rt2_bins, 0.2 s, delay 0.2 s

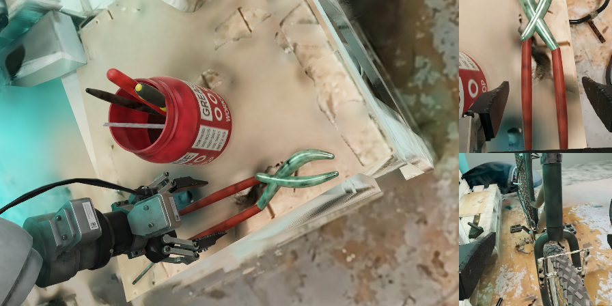R 423 -333 230, 92 26 -28, 26 -97 -3, 100. L 418 349 60, 15 -32 -94, -91 -42 -1, 68. Camera 457 -8 689, 5 47 -88, 1 -88 -47

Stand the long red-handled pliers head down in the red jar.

0 128 128 128 128 128 128 0 129 127 124 128 128 128 79
